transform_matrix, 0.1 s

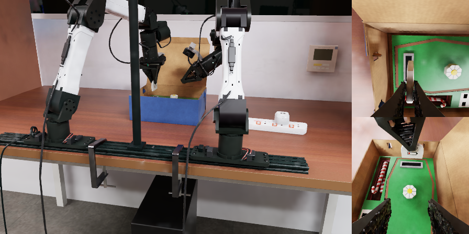R 394 -57 145, -1 82 -58, 100 1 0, 44. L 393 69 133, 22 -5 -97, -4 -100 4, 7. Camera -749 -257 367, 93 19 -31, 20 -98 1
right matrix: -0.009 1.000 -0.012 0.394 0.576 0.015 0.817 -0.057 0.817 0.001 -0.576 0.145; gripper: 0.044
left matrix: 0.975 -0.043 0.216 0.393 -0.033 -0.998 -0.051 0.069 0.218 0.043 -0.975 0.133; gripper: 0.007

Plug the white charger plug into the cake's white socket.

right matrix: -0.011 1.000 -0.012 0.396 0.566 0.016 0.825 -0.057 0.825 0.002 -0.566 0.149; gripper: 0.043
left matrix: 0.976 -0.043 0.213 0.392 -0.038 -0.999 -0.027 0.069 0.214 0.018 -0.977 0.128; gripper: 0.000
